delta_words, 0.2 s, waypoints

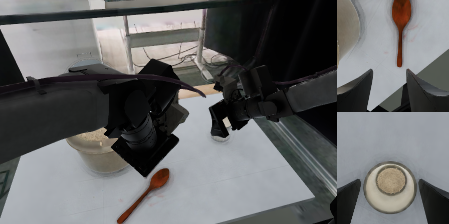R 176 502 515, -48 68 55, 76 1 66, 87. L -65 405 291, 9 93 36, 76 18 -63, 49. Camera 552, 0 65 76, 100 0 0

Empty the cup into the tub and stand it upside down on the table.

R right 1 down 1 tipaway 0 L right 1 up 2 cw 1 open 1
